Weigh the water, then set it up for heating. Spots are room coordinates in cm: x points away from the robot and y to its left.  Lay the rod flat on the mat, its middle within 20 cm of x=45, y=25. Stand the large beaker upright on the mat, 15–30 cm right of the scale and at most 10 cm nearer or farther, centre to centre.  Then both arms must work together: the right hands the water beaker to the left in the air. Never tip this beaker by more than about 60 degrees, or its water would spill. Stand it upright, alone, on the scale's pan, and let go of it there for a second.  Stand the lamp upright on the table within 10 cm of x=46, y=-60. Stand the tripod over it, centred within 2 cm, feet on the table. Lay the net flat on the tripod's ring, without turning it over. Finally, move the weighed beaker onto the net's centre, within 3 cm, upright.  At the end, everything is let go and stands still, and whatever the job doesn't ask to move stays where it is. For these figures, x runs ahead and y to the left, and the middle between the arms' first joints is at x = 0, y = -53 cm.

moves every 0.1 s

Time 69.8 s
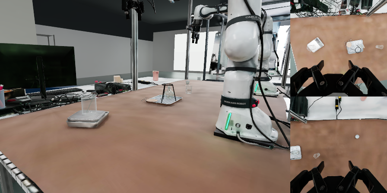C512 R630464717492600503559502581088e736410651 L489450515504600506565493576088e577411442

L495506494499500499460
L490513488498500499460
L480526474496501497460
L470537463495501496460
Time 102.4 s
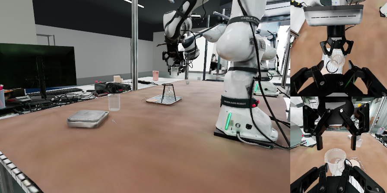C512 R556527565464547419408499540053e686448635 L556515568517591537591500458088e591408445

R494499501499504498490 L503517509
R494500500499504498490 L502510507
R495500500499503499490 L502505506
R497500499 L503503505
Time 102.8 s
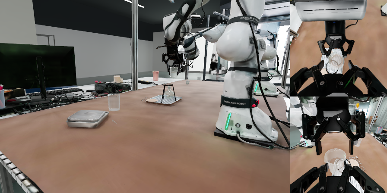C512 R554527566463547420409500542053e686448635 L556518569517591537591500458088e590409446

R498500498 L503503505
L503503505
L502504504
L500504502
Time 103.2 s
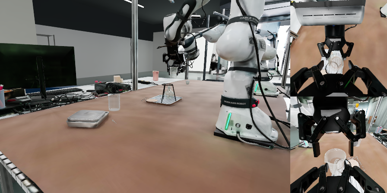C512 R554527565462547420410500543053e686448635 L557518570518591538591500458088e590409447

L499504501
L498503500
hold
hold
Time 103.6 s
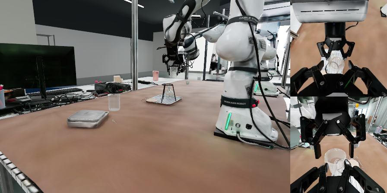C512 R554527565462547420410500543053e686449635 L556519570518591538591500458088e589409447

hold
hold
hold
hold
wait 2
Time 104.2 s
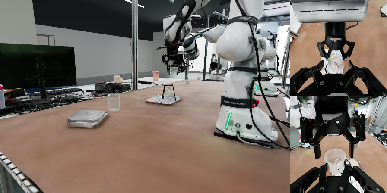C512 R554527565462547420410501543053e686449635 L556519570518591538591500458088e589409447

hold
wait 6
L500499499500500500460
L501499499500500500460
L501499499500500500460
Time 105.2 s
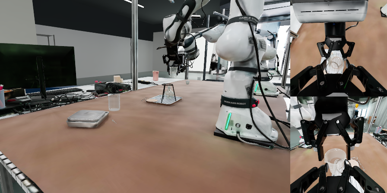C512 R554527565462547420410501543053e686449635 L556519570518590539591500458064e589409447

L501499499500500500460
L502500499499501500460
L503500499499501500460
L503500499499501500460
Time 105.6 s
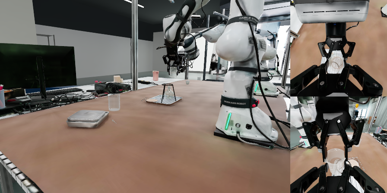C512 R554527565462547420410500543053e686449635 L556519570518590539591500458054e589409447

L503500499499501500460
L503500499
L502500499
L502500499
L502500499
L502500499
L502500499
R501500501501500500535 L502500499
R501500501501500500535 L502500499
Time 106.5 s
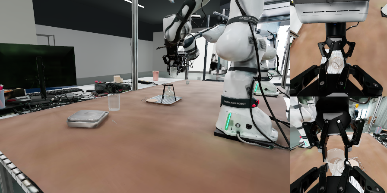C512 R554527565462547420410500543057e686449635 L556519570518590539591500458054e589409447

R501500501501500500535 L502500499
R501500501500500500527
R501500500500500500514 L494499500
L492499499
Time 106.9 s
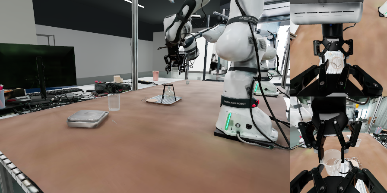C512 R554527566462547420410500543088e686449635 L558519570519591537590499456054e589409448

L492499499
L493499499
L495499499
L497500500
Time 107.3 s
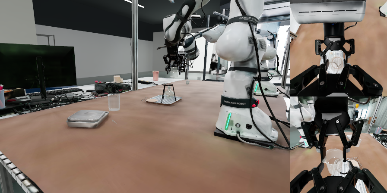C512 R554527565462546420410500543088e686448635 L557519570519591538590499456054e589409447

hold
hold
hold
R504500506 L496496490
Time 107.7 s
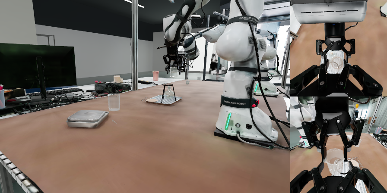C512 R554526565462546420410500543088e686448635 L556518570518591538590500457054e589409447

R506500512 L492493481
R512501524 L479489462500498500490
R517500534 L469487444500498499490
R518501535504503496460 L456494431500495499490
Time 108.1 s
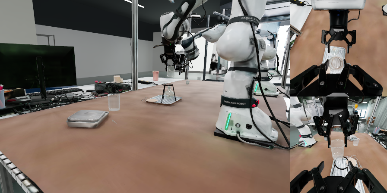C512 R555527572461547421410499544087e687446637 L548516563516591538592501460054e590408443

R518501533507506493460 L448500427500493499490
R515502524512509489461 L446508429501491498490
R512504518516512485478 L446513433502490497490
R509506514519514483494 L447515437502490497490
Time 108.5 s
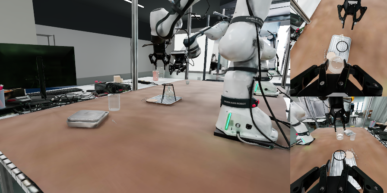C512 R558528580459557429415503552047e691441637 L527518541511592538595501470054e592407436

R505506513520515483500 L446516440502490497490
R503507514520516484500 L445515443503490497490
R501508516519516484500 L444514444503490498490
R500509517519516485500 L443515445503490498490
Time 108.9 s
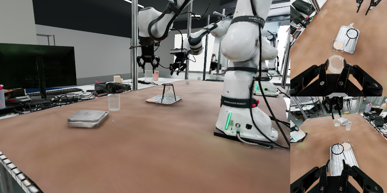C512 R559529583461575446424506565047e694438629 L508522522506592539598502482054e589407434

R499508517519516486500 L442518447503489497490
R497507515518515487500 L440521449503489497490
R495505512516514487500 L437522451503490497490
R493504509515512488500 L433522453503490498490
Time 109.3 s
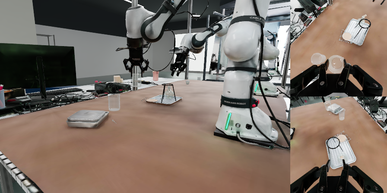C512 R561532586465587464435505576047e695438622 L490526502500592540600502495054e584408433

R491505509515511489500 L430522454503490498490
R487510509514510491500 L428522454503490498490
R485514508513509493500 L428523454503490497490
R483520506510506496500 L427523454503490497490
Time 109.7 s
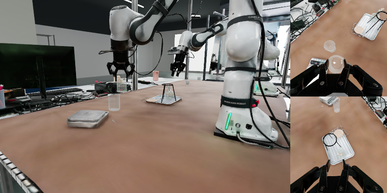C512 R561533588471592474442505581047e694440618 L470530484495592540600502508054e574410435

R482523505508504498500 L426523454503490498490
R483523503506502499500 L427523455503491498490
R484521502506502500500 L428523456503491499490
R484515501505502500500 L434524461503492499490
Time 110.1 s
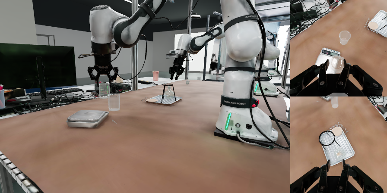C512 R559540589473593476443504582047e691445617 L451535467491592539598501520054e561416437

R485510500505502501500 L439525466503493499490
R486504501505502501500 L451532476503495499490
R487501502505502501500 L460538485503497499490
R488500502504502501500 L472541495504499500490
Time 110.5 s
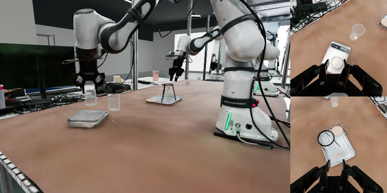C512 R558542588473593477443504582047e690447616 L438542456489592538596501528054e550423437

R489500503504502501500 L481541501504500500490
R489500503505502501500 L487534505503501500490
R490500502504502501500 L489527507503501501490
R492500500503501501500 L490517508503501502490
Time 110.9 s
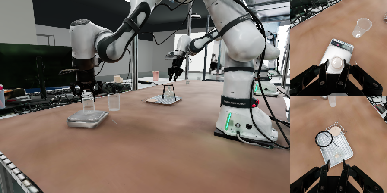C512 R556542589472594480444501583047e689448616 L436550456490592538596499528054e544428438

R496500499 L491510507503501502490
L492507506503501502490
R501498499 L493506506503501502490
R503498500 L493507506503501502490
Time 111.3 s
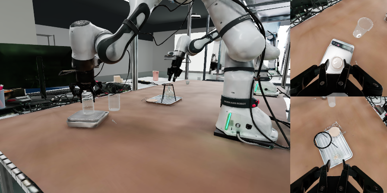C512 R555542589471594481444500583047e688450616 L435551456489592539596499528054e544428439

R503498500 L494507506503501501490
R503499500 L494507504
R503499500 L495506503
R503499501 L497504502
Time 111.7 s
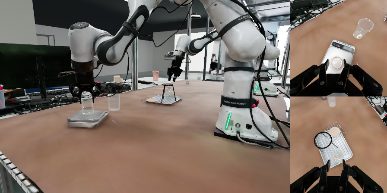C512 R555542589471594481444499583047e688450615 L434552457489591540596500527054e542429439

R503499501 L498503501
R502499501 L500503501
R503499500 L500503501
R503499500 L500503501
R503499500 L500503501
R503499500 L500502501
R503499500 L500502501
R502500500 L500502501
R502500500 L500502501
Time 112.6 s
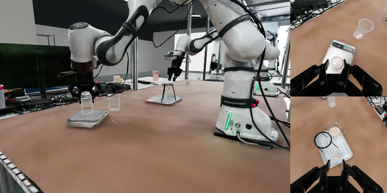C512 R555542589471594481444500583047e689450616 L434552457489591541596500527054e542429439

L500502501
L500502501
L500502501
L500502501
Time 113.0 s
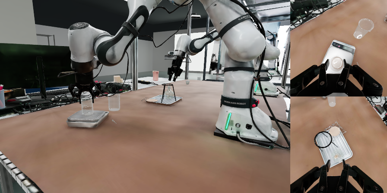C512 R556542589472594481444500583047e689449616 L434552457489591541596500527054e542429439

L500502501
L500502501
R497509498 L500502501500500500534
R494518497 L500502501500500500534
R491529495 L500502501500500500534
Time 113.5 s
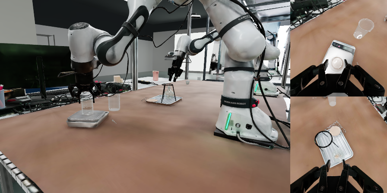C512 R556543588472594481444500583047e688450615 L434552457489591541596500527067e542430439

R486538494 L500502501500500500528
R482539495 L501500499500500500515
R478536495 L501498498
R477527496 L501496498
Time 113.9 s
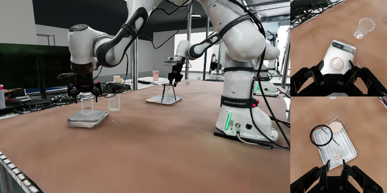C512 R556553587474595482443500582047e686455614 L433554458489591541596499527088e541430439

R477520496 L501496498
R479511497498501503500 L502497499
R481506498498501503500 L503497500
R483503498 L503497500
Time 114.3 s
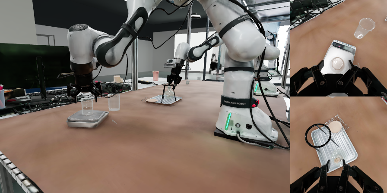C512 R555556586474595482443500582047e685458614 L433553457489591541596500527088e541430439

R485503499 L503497500
R486504499 L503497500
R487504499 L503497500
R488501498 L503498500
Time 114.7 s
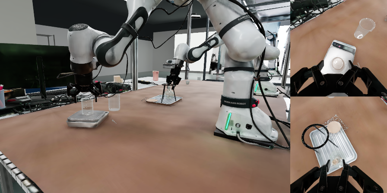C512 R553558587473594481444500583047e684460615 L433553457489591541596500527088e541430439

R491498497 L503498500
R495495496 L504499500
R499495497 L504500500
R501496498 L504501500
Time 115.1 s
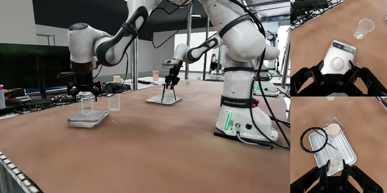C512 R550558586471594481444500583047e683463615 L433552457489590541596500527088e542430439

R503498500 L503501500
R504499500
R504500500
R504500500
R504500500
R504500500
R504500500
R504500500
R504500500
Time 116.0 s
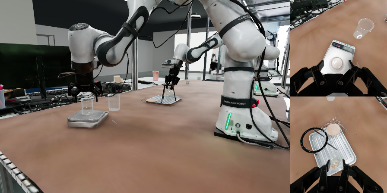C512 R550558586471594481444500583047e683463615 L434553457489590541596499527088e542430439

R503499500
R503498500
R502498500
R501498500
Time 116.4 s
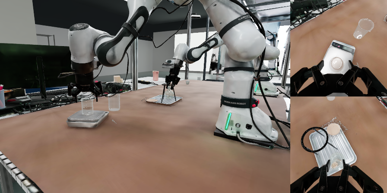C512 R551557586471594481444500583047e683462615 L434553457489590541596499527088e542430439

hold
hold
hold
hold
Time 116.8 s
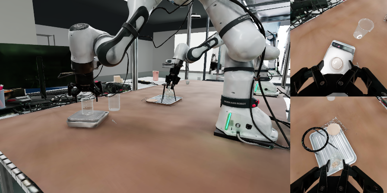C512 R551557586471594481444500583047e683462615 L434553457489590541596500527088e542430439

R500501500500500500460
R499501500500500500460
R499501500500500500460
R499501500500500500470
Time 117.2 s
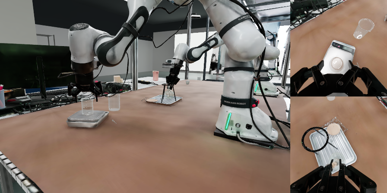C512 R551557586471594481444500583024e683462615 L434553457489590541596500527088e542430439

R499501500500500500476
R499501500500500500476
R499500500500500500476
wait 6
R499495500 L501491495
R499490500 L502481491
R499480500 L509462487500499498460
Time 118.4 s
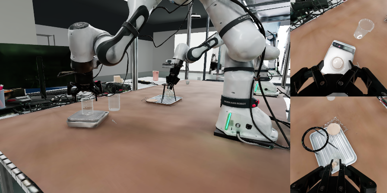C512 R551557586472594480444501583024e683461615 L433551456488590541596501527088e543429438

R499469500 L518446486501499496460
R505458503 L538453510504493488460
R511451506 L556466534507488481460
R527462514 L569483555509485476474
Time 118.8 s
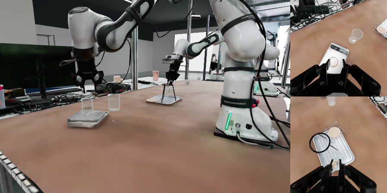C512 R551547586471593480444501583024e685456616 L441538459494589545594490533041e550423436

R543477522 L573495565509485474483
R556492528 L572501567509484473495
R563499531 L570501567509483473500
R565501529 L568501566511482473500
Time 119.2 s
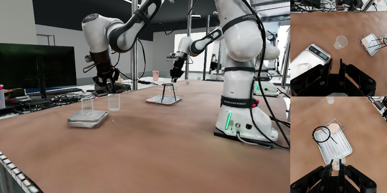C512 R562545594472594481446501584024e692444618 L461539480510585552582464544030e556419439

R565500526 L566501566511482473500
R562497522 L566503566511482474500
R558496520500497501490 L565505566511482474500
R554495518500497502490 L564508566511482474500
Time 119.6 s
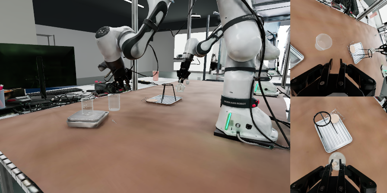C512 R577547602473595482446501584024e700432621 L480542500521575563562440551030e559418441

R549494516499497502490 L564511565511482474500
R543498514499497502490 L561512562510483475500
R538502512499497502490 L557513560509484475500
R529507509500497503490 L548517554508484477500
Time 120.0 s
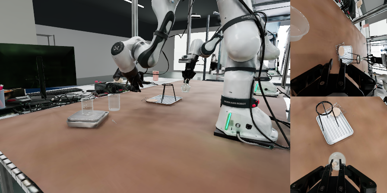C512 R588549607474595482446501584024e706426623 L500546519527562573537423552030e560418445

R522512506500498503490 L540521550508485478500
R514514502500498503490 L528529541505489484500
R508514500499498503490 L519536533503492489500
R503511499499497503490 L508536525502495493500
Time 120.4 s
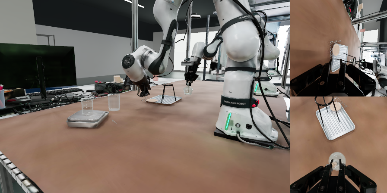C512 R594554609474595481446502584024e706426624 L511553529529555579520416551030e557421449

R499510499500497503490 L501535521501497497500
R497508500500498503490 L495528517
R496507499500498503490 L491522515
R496504498500498503490 L490514514
